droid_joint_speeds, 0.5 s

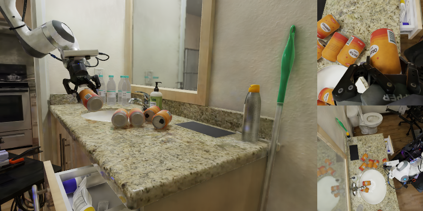R joints -8 -11 -19 -153 -57 133 -43, 324 -279 115, -17 -55 -82, -86 48 -15, 65. Camera -294 -838 211, 92 38 -15, 38 -92 3

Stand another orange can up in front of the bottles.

[0.02, -0.01, -0.02, 0.00, -0.01, 0.00, 0.00, 0.70]
